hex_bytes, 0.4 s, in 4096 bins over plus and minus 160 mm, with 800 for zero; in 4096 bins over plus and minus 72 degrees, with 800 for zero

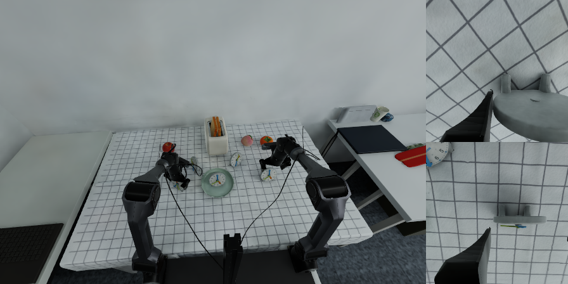R 292 766 507, -1 100 10, 99 0 13, 99. L -208 833 461, 0 100 -3, 85 -1 -53, 92. Camera 874, -2 74 67, 100 2 0

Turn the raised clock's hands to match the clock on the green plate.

80D77E7AF81683978F0B389492B37E79D9096FD380
